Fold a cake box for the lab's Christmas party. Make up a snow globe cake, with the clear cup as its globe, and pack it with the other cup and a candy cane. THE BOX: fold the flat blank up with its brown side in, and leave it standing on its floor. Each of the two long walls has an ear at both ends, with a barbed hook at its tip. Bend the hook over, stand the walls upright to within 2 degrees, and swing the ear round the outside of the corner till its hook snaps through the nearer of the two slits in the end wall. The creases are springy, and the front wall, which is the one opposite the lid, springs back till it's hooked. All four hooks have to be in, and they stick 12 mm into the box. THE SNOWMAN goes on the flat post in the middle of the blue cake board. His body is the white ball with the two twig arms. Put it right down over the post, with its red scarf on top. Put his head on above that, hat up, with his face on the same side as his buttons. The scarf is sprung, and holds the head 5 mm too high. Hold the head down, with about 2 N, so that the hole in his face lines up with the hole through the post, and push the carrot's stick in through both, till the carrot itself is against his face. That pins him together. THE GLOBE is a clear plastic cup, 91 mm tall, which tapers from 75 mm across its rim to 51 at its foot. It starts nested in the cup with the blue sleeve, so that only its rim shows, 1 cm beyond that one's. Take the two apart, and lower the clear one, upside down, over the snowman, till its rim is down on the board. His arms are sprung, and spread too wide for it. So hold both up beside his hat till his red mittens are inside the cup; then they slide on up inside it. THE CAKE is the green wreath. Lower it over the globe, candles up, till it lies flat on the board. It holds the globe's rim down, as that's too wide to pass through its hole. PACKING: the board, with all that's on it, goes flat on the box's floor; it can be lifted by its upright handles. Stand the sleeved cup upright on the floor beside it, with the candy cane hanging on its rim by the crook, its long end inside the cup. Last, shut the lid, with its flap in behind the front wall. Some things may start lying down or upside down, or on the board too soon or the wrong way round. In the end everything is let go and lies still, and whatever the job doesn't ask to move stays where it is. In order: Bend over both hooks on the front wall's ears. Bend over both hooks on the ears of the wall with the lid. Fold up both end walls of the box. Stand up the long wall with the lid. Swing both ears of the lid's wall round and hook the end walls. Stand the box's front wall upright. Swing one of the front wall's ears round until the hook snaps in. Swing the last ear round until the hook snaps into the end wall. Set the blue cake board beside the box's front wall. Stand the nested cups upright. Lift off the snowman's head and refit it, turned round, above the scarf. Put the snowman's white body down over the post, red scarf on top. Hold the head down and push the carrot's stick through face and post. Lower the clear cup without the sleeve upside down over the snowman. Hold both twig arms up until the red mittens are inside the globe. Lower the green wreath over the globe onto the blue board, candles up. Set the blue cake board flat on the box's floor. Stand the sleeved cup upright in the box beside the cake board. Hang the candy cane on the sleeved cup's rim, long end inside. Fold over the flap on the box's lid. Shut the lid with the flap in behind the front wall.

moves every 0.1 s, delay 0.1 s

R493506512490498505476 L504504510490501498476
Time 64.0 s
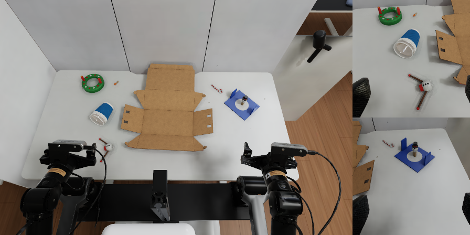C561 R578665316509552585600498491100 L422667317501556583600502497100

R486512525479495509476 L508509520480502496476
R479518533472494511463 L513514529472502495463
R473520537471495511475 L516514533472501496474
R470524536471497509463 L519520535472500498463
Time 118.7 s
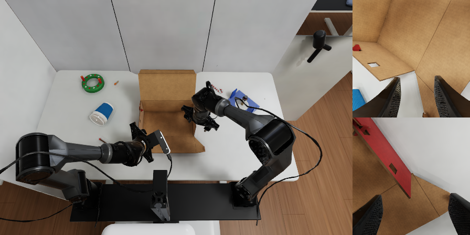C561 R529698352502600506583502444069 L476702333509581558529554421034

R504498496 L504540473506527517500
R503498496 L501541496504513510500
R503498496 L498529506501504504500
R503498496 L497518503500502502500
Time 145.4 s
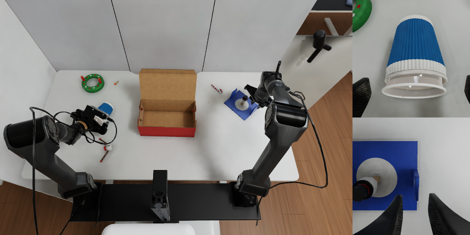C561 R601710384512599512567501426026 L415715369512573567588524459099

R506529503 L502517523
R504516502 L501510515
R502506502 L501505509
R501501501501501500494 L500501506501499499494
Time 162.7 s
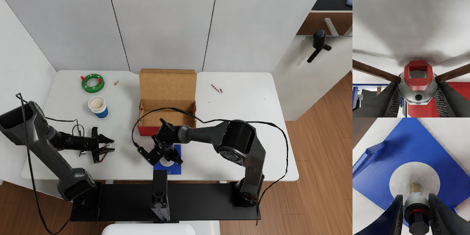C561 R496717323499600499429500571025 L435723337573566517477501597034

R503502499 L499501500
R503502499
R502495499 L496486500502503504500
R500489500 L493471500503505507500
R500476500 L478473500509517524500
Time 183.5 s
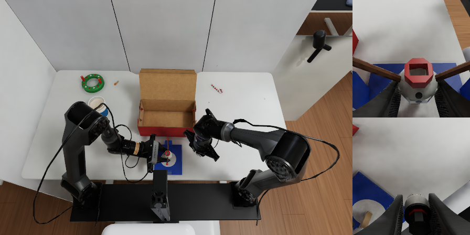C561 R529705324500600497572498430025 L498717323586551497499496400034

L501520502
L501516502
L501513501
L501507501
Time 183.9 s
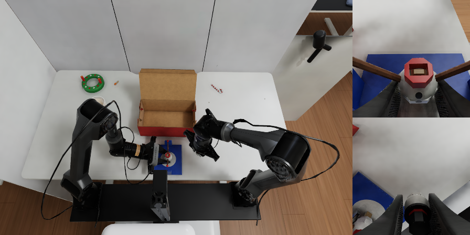C561 R529705324500600497572498430025 L498723323586551497499496400034

L501503501
hold
hold
hold
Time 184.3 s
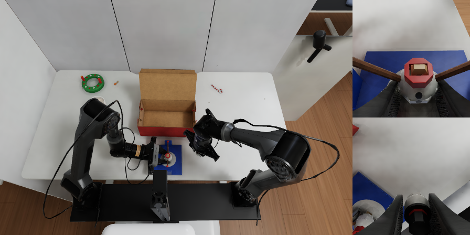C561 R529705324500600497572498430025 L498724323586550497499496400034

hold
L500500501501500500531
L500500501501500500531
L500500500500500500519
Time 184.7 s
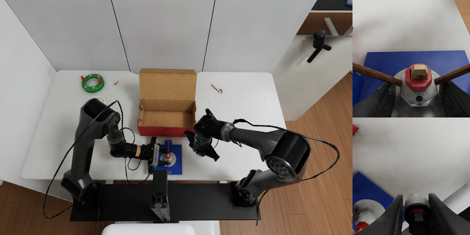C561 R529705324500600497572498430025 L498724324586550498499498400061

hold
hold
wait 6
L485488500
L469475501
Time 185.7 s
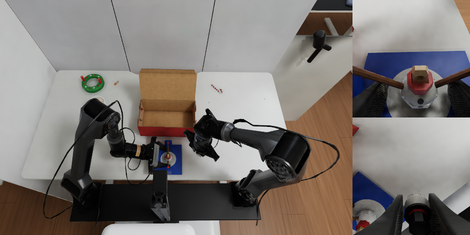C561 R529705324500600497572498430025 L498723324587550498499498400063

L468459517509497500500
L473451529518495500500
R471498504 L483447549527491501500
R442495508 L487446562531487502500
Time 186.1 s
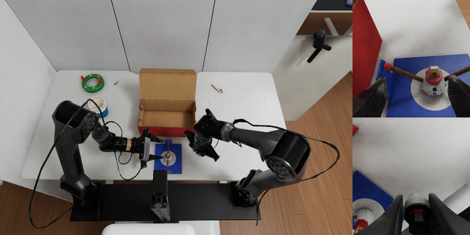C561 R527705324500600498572499431025 L490708333587548510503516401063

R422496503500501501500 L485448570530483504495
R417500496 L483448578530480504495
R442514491 L478449580527477505494
R465525491498502498500 L473449580524476505495
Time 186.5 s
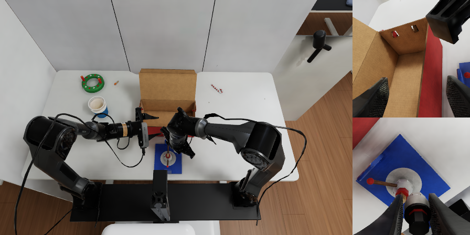C561 R500704326497600500573502431025 L486692356581542541518548414059

R488522493498501497500 L466450578520475506494
R495514497 L461451577517474506495
R497505499 L455453574514472506494
R498503499 L451455573511471506495
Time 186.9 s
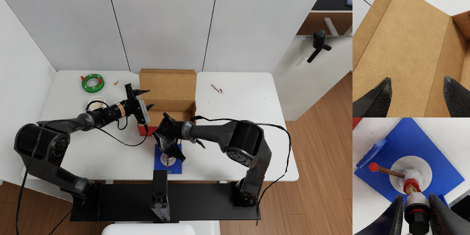C561 R498709324500600498572499431025 L476677381563536568534566433052

R498503500 L444460571506470505494
R498503499 L439464569502469505494
R498503499 L433478566495468503494
R499503499 L429490564489468502494
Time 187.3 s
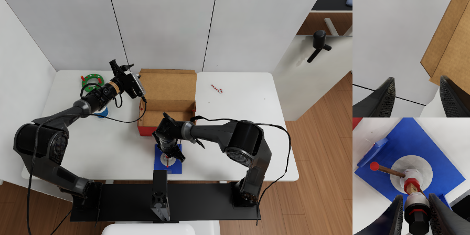C561 R498709324500600498572499431025 L458664404535534587549573452044

R499503500 L425506558482467500494
R499503500 L422516552478467499494
R499503500 L423533540472468496494
R499503500 L425547531468469493494
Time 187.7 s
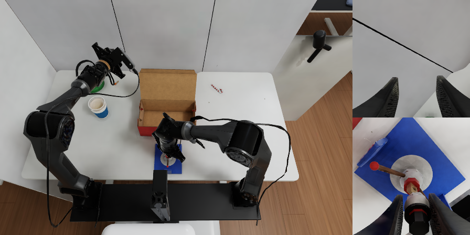C561 R498709324500600498572499431025 L434667423504552585565564458037

R499503500 L443566516462477489494
R499503500 L459579505458483484494
R499502500 L482588493458493479494
L498590487459500475500
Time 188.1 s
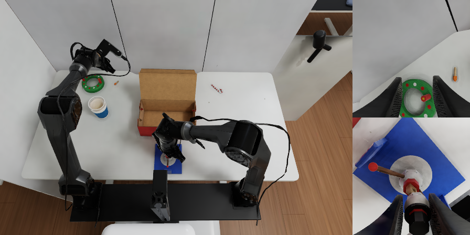C561 R498710324501600498572498431025 L419691428497583556582534454029

L507582488468503478500
L511572491477504483500
L508543495487503490500
L504517497494502495500
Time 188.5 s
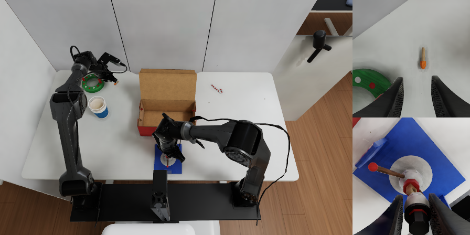C561 R498710324500600498572498431025 L421718424516595528584501446028

hold
L498493500
L498494499
L498494499
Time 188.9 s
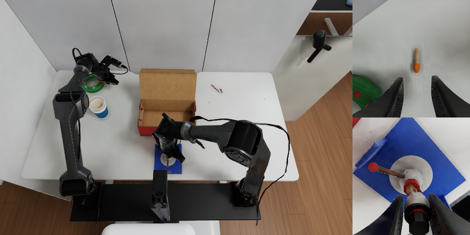C561 R498710324500600498572498431025 L422718425518595527584500445028

L498495499
L498495498
L498496498
L498496498
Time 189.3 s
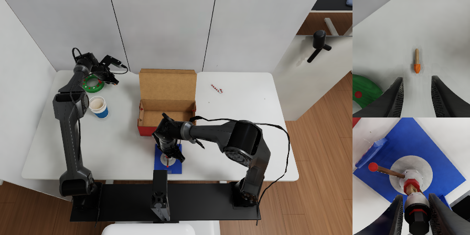C561 R498710324500600498572498431025 L422718425518595527584500445028

L498496498
L498496498
L498496498
L498496498
L498496498
L499496499
L499496499
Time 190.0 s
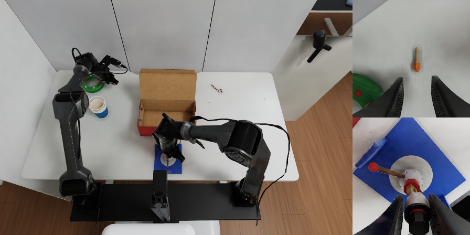C561 R498710324500600498572498431025 L422718425518595527584500445028

L499496499
L499496499
R499501501500501501500 L500504501498498501500
R497502503 L502513502495496502500
R498502502 L503519503494495503500
R499501501 L503522502494496503500
R500505501 L503518501495497502500
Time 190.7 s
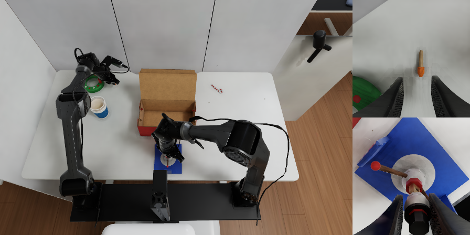C561 R497710324499600498572499430025 L422723426515596524586499449028

R500510501 L502512500497498501500
R500513501 L501505500
R501514501
R504511500
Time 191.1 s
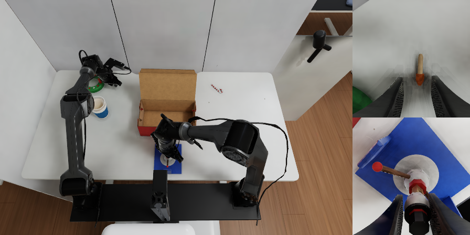C561 R496713325499600498572500430025 L422726427514596522587499450028

R504507499
R504504499500501499517 L500500498
R504503499500501499517
R504503499499500499510
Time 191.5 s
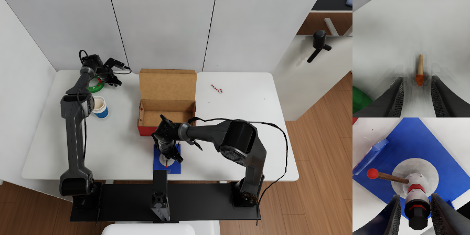C561 R496714325498600499571500430040 L422726427514597522587499450028

R504503498
R505503498
R505502499
R505502499
R505502499
R504502499
R504502500
R504502500
R504502500
R503502499
R503502499
R503502499
R503502499
R503502499
R503502499
R503502499
R502501499
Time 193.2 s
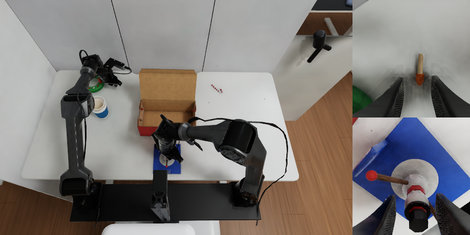C561 R497714325499600498571500430041 L422726426514597522587499450028

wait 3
L502500500
L503501501
L503501501
hold
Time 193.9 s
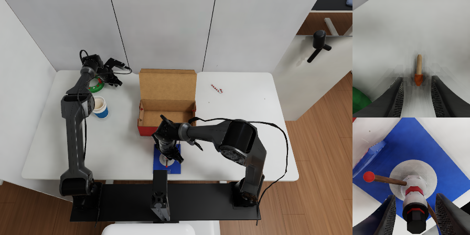C561 R497714325499600498571499430041 L423726426514597522587499450028

hold
hold
L499500501500500500494
L500500501500500500494
L500500500500500500488
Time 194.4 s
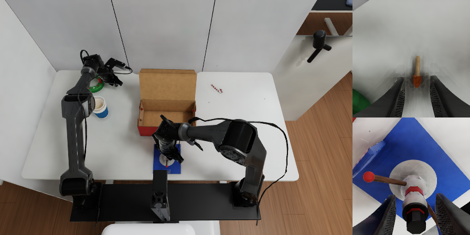C561 R497714325499600498571499430041 L423726426514597522587499450023

L499500500500500500488
L499500500500500500489
L500500500500500500492
L500500500500500500494
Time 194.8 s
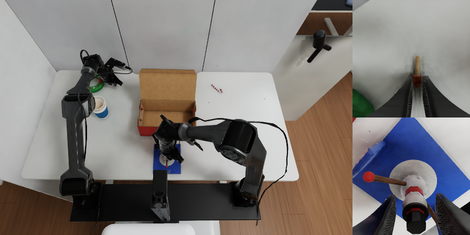C561 R497714325499600498571499430041 L423726427514597521587499450007

L499501500500500500495
hold
hold
hold
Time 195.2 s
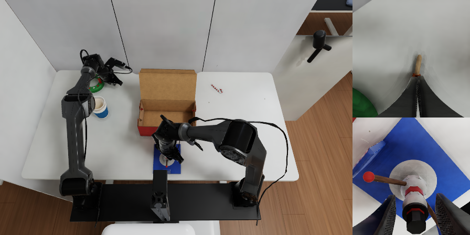C561 R497714325499600498571499430041 L423726427514597522587499450000

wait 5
L500501500500500500524
L500501500500500500524
L500501500500500500516
hold
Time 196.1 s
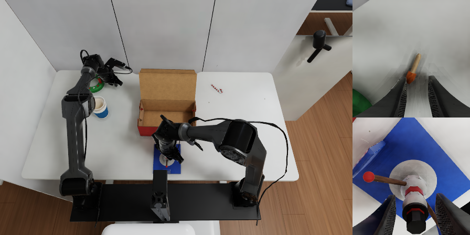C561 R497714325499600498571499430041 L423727426514597521587499450023

hold
L500498501
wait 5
L500498503500502501500
L499498505500503501500
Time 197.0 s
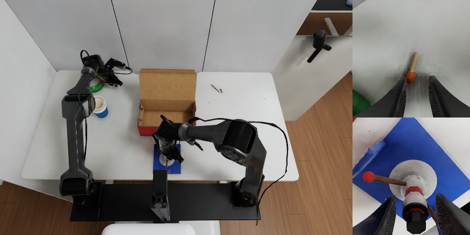C561 R497714325499600498571499430041 L423727427514597521587499450023

L499498507500504501500
L498500505499505501500
L499502502499504501500
L499503499498503501500
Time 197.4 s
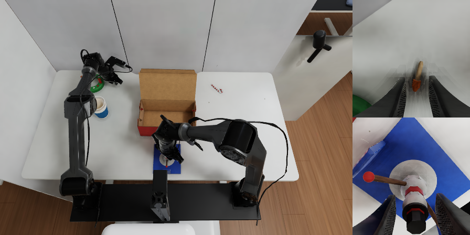C561 R497714325499600498571499430041 L423726430514597522585500447023

L499504498
L499503498
L499502498
L499501498
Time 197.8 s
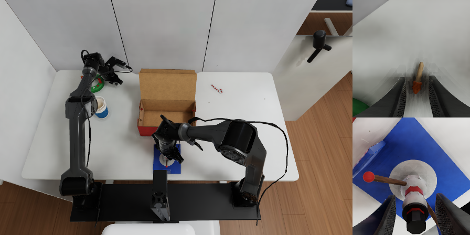C561 R497714325499600498571499430041 L423727429514597521585500447023

hold
hold
hold
hold
hold
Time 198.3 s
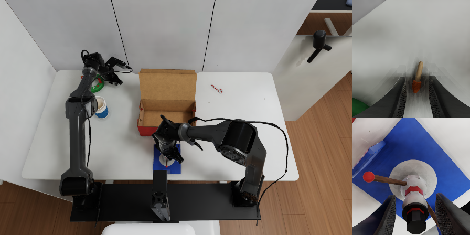C561 R497714325499600498571499430041 L423727429514597521584500446023

hold
hold
hold
L500500500500500500495
L500500500500500500495
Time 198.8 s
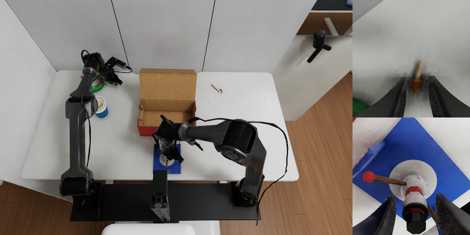C561 R497714325499600498571499430041 L423727429514597520584500446022

L500500500500500500493
L500500500500500500493
L500500500500500500493
L500500500500500500494
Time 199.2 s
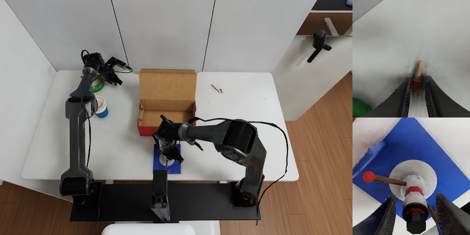C561 R497714325499600498571499430041 L423727429514597520584500446013

L500500500500500500495
L500500500500500500495
L500500500500500500495
L500500500500500500495
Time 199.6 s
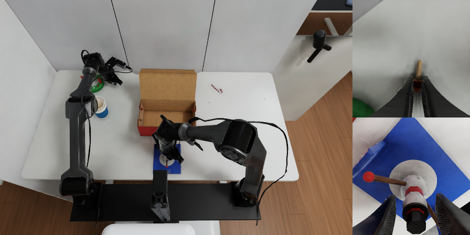C561 R497714325499600498571499430041 L423727429514597520584500446008

L500500500500500500495
L500500500500500500506
hold
hold
hold
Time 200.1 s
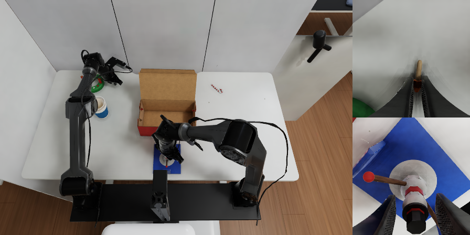C561 R497714325499600498571499430041 L423727429514597520584500446008

hold
L500497498
L500493496
L500491494
L500488494
L499488499
L499490502
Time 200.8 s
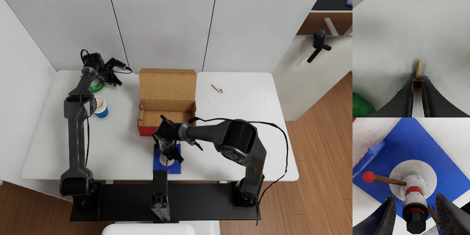C561 R497714325499600498571499430041 L423726426514597518584498445008

L499492503
L499494503
L499494503
L500494503
L499494503
L499494503
L499494503
L499494503
L499494503
L499494503
L500494503
R501480501 L501473496
R501460501 L503454489503500499500
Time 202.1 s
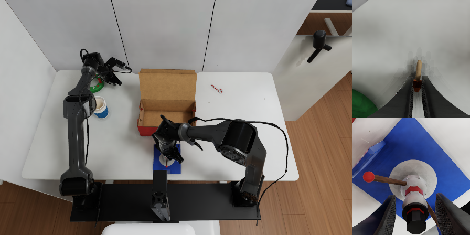C561 R497714325499600498571499430041 L423724426514597518584499445008

R496450523509496505500 L507434480507502498500
R490449545518492511500 L511424474510505497500
R490456569529484514500 L518422470514507496500
R492460585537479514500 L523423469517508495500
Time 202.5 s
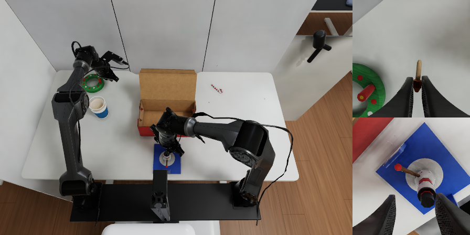C561 R495700334491599510575514435041 L426701418516595525581502441008

R494456591544471513500 L532431465518510495500
R500454590549466509500 L539438460518511495500
R504453574551459503500 L551454453516514495500
R506453560552455498500 L557467448514516495500
